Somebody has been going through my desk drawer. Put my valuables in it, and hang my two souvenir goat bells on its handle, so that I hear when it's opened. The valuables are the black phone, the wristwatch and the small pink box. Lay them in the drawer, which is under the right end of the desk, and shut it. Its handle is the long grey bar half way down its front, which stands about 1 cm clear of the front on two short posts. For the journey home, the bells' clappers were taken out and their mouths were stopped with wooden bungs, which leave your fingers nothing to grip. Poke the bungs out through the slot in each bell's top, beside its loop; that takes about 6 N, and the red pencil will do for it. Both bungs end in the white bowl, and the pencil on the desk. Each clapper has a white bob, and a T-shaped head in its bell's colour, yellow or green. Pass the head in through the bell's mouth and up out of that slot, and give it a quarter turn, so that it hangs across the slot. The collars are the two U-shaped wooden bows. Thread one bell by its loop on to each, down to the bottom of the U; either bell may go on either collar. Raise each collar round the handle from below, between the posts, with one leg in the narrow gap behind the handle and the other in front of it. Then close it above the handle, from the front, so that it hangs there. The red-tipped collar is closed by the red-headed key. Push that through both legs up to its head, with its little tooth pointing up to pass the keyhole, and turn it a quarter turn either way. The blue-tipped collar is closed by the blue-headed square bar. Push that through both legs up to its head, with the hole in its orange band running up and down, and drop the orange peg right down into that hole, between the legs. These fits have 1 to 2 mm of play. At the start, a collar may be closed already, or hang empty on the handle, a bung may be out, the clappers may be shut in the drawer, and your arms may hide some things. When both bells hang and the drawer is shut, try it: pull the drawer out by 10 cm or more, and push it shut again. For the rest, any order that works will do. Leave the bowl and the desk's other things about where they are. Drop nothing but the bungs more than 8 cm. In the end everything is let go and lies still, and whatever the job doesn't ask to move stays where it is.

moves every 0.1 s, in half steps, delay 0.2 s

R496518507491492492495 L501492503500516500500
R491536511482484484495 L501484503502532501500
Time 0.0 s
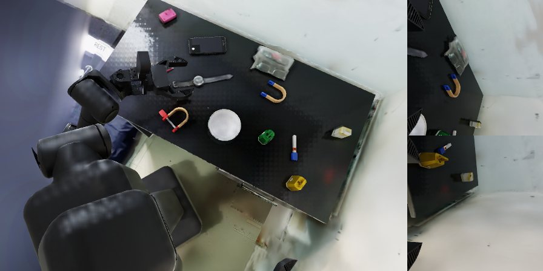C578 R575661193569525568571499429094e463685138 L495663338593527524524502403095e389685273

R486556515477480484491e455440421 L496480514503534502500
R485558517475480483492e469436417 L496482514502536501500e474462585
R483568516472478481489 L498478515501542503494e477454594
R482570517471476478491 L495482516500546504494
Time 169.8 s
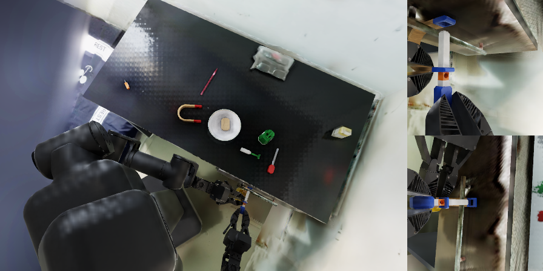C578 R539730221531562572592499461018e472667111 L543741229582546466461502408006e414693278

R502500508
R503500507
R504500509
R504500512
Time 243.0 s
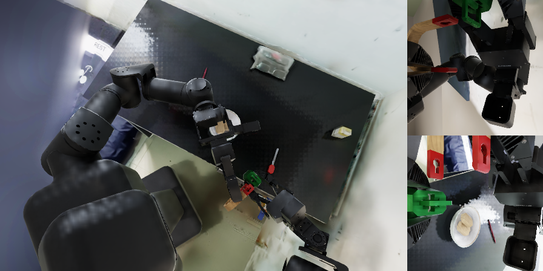C578 R537673253446552566575495566040e538652134 L522647237527499404495400499006e436666326

L507496507
L507498507
L509500508
L509500508
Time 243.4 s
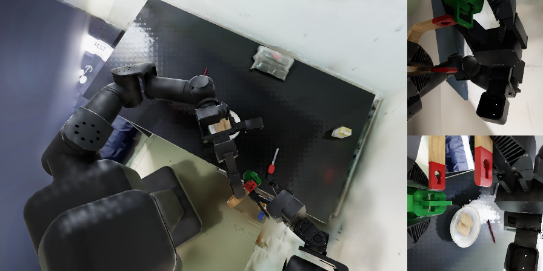C578 R537673253446552566575495566040e538652134 L524647239528499404495400499006e437665326

L506498506
L502498501
hold
hold
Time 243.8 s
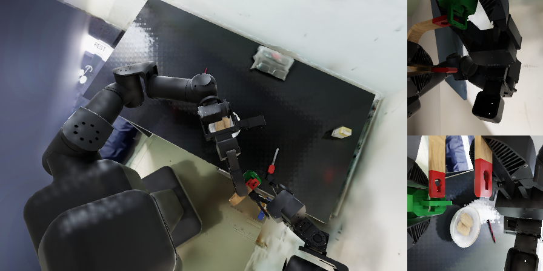C578 R537673253446552566575495566040e538652134 L526646240528499404495400499006e439665326

hold
L501500503498500499494
L504500505
L510502511
L515500514
L522498518
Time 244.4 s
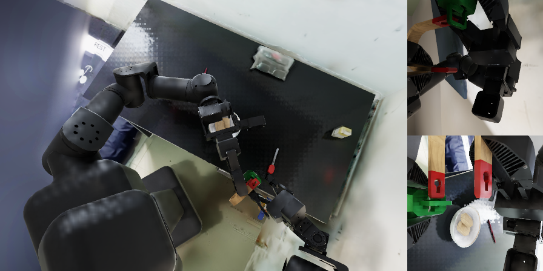C578 R537673253446552566575495566040e538652134 L526647241527498404495400500006e439665326

L525496520
L529496525
L532498529
L532498529
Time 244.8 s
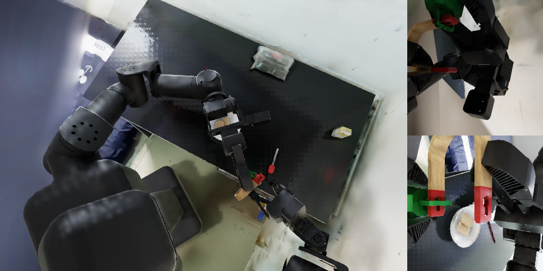C578 R537673253446552566575495566040e538652134 L530646244528498404495400500006e443663326

L533498527e528476508
L527498521e524476507
L522502518
L506502506516498482494
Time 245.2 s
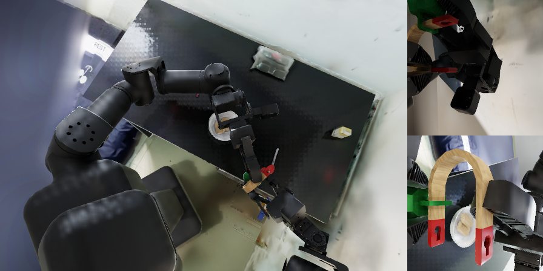C578 R537673253446552566575495566040e538652134 L536645250528498404495400501006e448660326

L495502497531498465494
L488492493532498459494
L488494493532498459494
L486496492532500459494
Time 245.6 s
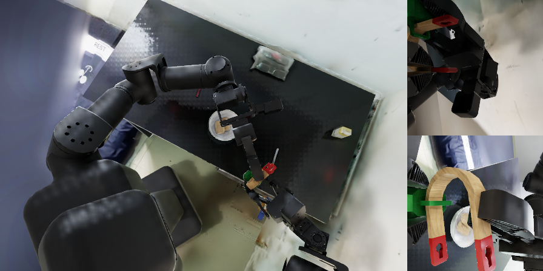C578 R537673253446552566575495566040e538652134 L538647250529508405479403485006e450659327

L486496492532500459494e489496507
L487498490532498459494e482496510
L490500494534498460494
L488502493532498459494
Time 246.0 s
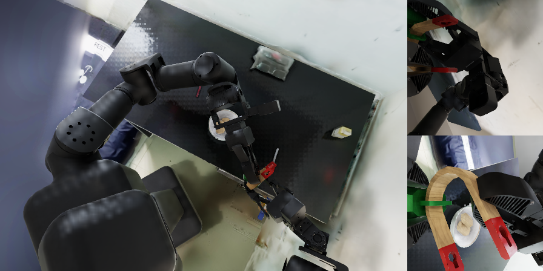C578 R537673253446552566575495566040e538652134 L536648248535522409452420463006e449660326

L489504491532498459494
L487508490533500462494e474502508
L489508491534500460494e471496513
L491510495534498460494
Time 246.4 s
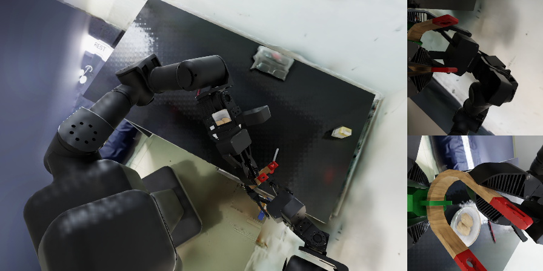C578 R537673253446552566575495566040e538652134 L534649247544532416434449445006e445662327

L490510494533498462494
L491512495534498460494
L493512493534500460494
L491510492518502478494
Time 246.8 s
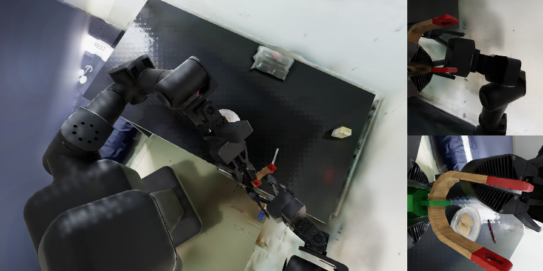C578 R537673253446552566575495566040e538652134 L534651247557538427425486435006e439662328

L493504496505502496494
hold
hold
hold
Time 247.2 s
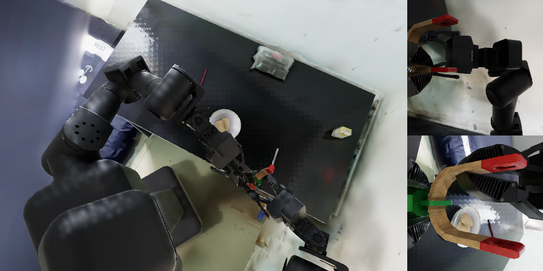C578 R537673253446552566575495566040e538652134 L533652246561538431424504435006e435662329

hold
R500500500500500500522
R500500500500500500522
R500500500500500500520
R500500500500500500509
